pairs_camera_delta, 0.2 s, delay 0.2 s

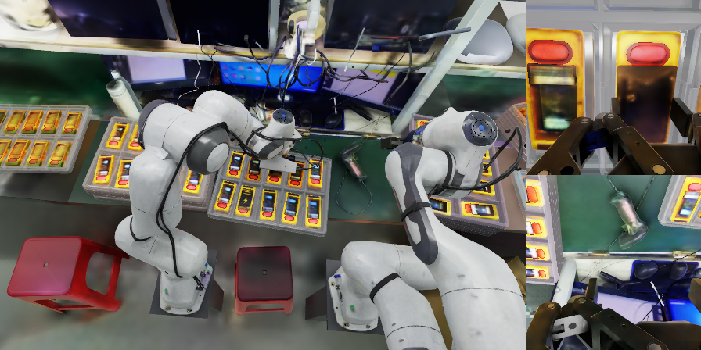R 415 -83 911, 1 2 100, -100 -6 1, 88. L 57 -31 1269, -2 47 88, -99 -15 6, 54. Camera 1152, 2 -47 -88

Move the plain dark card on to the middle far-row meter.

R: grip=+1 | L: position x=-1 y=+1 z=+0 rotation rx=-0.2 ry=-0.3 rz=+0.0 grip=-7
